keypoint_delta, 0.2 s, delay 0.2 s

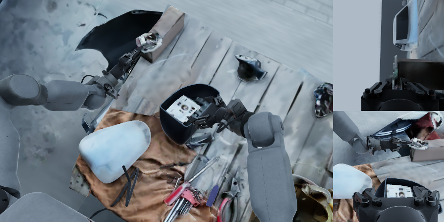R 101 1087 404, -54 71 45, 65 1 76, 89. L -107 1252 729, 67 -1 75, 1 100 1, 20. Camera 1370, 0 94 34, 100 0 0

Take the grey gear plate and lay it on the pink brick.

R500500500497500497503500504 L485498483501504500501495500
